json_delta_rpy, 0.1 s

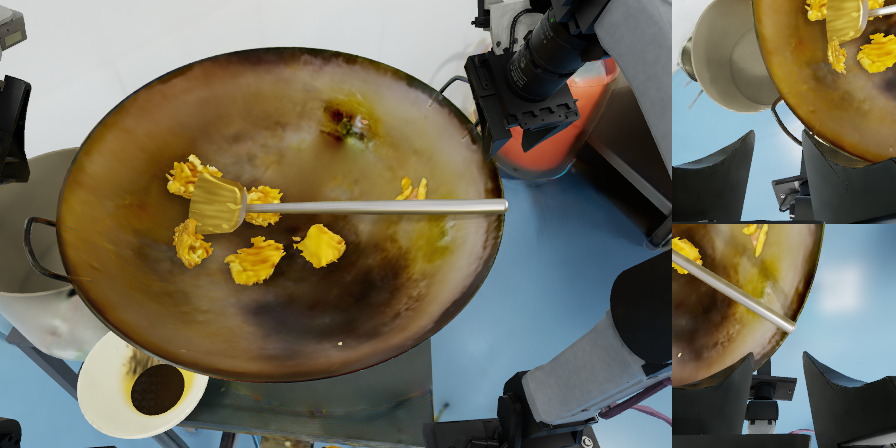R 286 -299 1040, 43 1 -90, 18 -98 8, 50. L 253 272 1062, 65 -8 -75, -30 -94 -17, 47. Camera -142 -40 1418, 63 -8 -77, -8 -100 4

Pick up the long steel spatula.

{"right": {"position": {"x": 2.4, "y": 9.0, "z": -4.9}, "rotation": {"roll": -1.2, "pitch": 0.2, "yaw": 2.1}, "grip": 0.58}, "left": {"position": {"x": -2.5, "y": -9.1, "z": -2.5}, "rotation": {"roll": 1.5, "pitch": -2.3, "yaw": -3.0}}}
